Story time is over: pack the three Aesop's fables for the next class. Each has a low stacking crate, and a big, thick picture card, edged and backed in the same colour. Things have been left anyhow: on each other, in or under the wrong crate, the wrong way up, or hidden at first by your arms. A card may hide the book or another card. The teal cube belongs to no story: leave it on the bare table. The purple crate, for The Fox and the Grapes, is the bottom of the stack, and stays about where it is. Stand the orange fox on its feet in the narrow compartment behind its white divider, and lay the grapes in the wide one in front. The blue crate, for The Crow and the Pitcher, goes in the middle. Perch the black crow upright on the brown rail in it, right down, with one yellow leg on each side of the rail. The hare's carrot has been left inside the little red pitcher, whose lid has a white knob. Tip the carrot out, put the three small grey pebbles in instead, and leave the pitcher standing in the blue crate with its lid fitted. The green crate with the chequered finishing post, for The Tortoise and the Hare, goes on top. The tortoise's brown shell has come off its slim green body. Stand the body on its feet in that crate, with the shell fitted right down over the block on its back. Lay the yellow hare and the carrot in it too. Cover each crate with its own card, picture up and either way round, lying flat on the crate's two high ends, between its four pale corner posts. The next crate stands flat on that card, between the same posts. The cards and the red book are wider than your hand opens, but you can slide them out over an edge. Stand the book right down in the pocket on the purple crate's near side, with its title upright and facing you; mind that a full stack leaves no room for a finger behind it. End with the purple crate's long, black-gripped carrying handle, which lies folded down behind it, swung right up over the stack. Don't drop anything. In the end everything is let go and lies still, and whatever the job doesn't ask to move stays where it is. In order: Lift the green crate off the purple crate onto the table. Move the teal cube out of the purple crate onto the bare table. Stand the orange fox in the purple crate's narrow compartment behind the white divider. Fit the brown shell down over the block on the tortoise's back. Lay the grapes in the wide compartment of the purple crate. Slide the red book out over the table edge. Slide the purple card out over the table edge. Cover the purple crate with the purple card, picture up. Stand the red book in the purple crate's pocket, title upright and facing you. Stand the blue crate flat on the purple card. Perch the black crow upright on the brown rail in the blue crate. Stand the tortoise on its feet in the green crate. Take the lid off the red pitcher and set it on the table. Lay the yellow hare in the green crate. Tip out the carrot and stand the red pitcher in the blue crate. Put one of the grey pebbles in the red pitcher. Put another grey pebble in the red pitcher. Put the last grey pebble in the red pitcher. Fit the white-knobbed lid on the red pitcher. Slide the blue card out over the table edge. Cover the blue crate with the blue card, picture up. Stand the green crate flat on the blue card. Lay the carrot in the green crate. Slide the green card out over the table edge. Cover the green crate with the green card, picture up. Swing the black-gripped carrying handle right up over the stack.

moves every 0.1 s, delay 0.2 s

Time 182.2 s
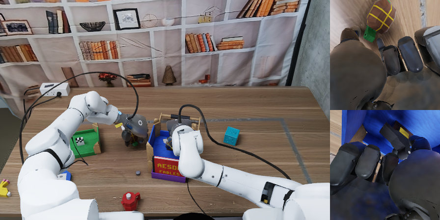C544 R501717423500600505471505404028e576679341 L461741445472592529587512548041e423648358

L501505498499500500460
L501503498499500500460
L501501499500500500487
L501501499500500500488
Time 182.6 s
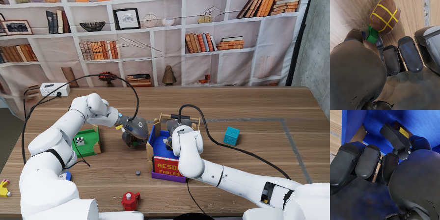C544 R501717423500600505471505404028e576679341 L462742445472592528587512548014e424648359

L500502499500500500488
L500502499500500500488
hold
hold
